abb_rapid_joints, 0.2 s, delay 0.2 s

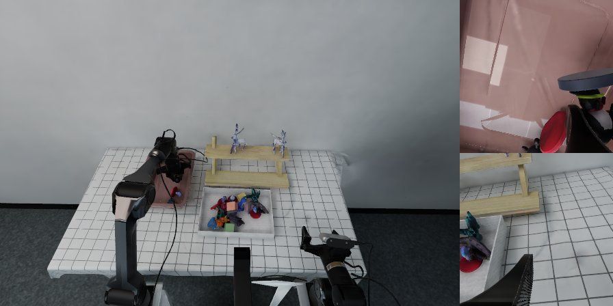R joints -3 2 0 1 25 7, 169 -307 148, 92 -5 -38, -10 -99 -11, 100. L joints -8 130 -108 -1 72 -22, 459 236 67, 0 -1 -100, 23 -97 1, 26. Camera -103 14 882, 66 -2 -76, -2 -100 1
T_ROB_R: MoveAbsJ [-2.7,1.8,0.0,0.9,25.3,7.0], vmax, fine, tool0;
T_ROB_R: g_MoveTo 99.8;
T_ROB_L: MoveAbsJ [-7.8,129.8,-108.2,-0.7,71.8,-21.8], vmax, fine, tool0;
T_ROB_L: g_MoveTo 26.0;

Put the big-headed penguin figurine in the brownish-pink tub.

T_ROB_L: MoveAbsJ [-7.8,132.4,-108.4,-0.1,70.3,-21.6], vmax, fine, tool0;
T_ROB_L: g_MoveTo 39.4;
